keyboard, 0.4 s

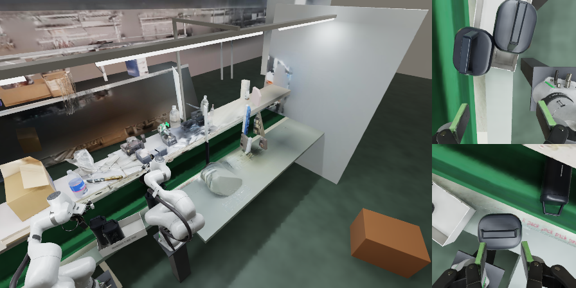R -527 1249 1127, -39 91 16, 36 -1 93, 52. L -870 1243 763, 8 99 10, 73 1 -69, 91. Camera 1635, 0 60 80, 100 0 0

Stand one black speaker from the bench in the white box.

R> a2 f3 q8 l2 L> a37 r10 s29 q5
